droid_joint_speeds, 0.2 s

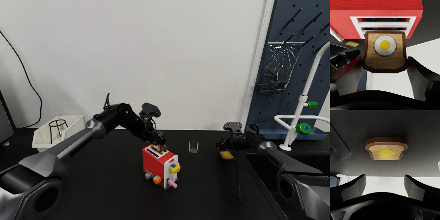R joints -4 145 -124 13 27 -17, 664 -332 59, 76 5 -65, -6 100 0, 75. L joints -23 133 -132 -18 54 25, 538 19 181, 53 -52 -66, 70 71 0, 67. Camera -1 -16 531, 92 0 -39, 0 -100 0

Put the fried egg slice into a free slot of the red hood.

[0.00, 0.00, 0.00, 0.00, 0.00, 0.00, 0.12, 0.00, -0.02, 0.09, -0.02, -0.06, 0.03, 0.69]
